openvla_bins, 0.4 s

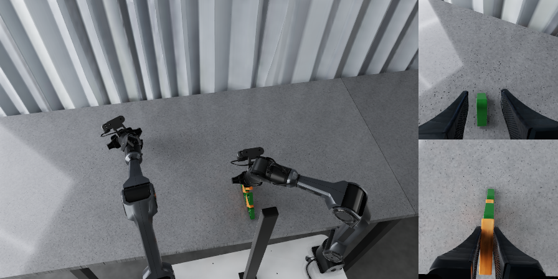R 140 147 1243, -10 27 96, 98 -14 14, 13. L -364 -16 1434, -43 -15 89, 82 -47 32, 39. Camera 1206, 0 -60 -80

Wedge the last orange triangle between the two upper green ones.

127 131 131 126 130 125 25 127 132 136 128 127 128 103
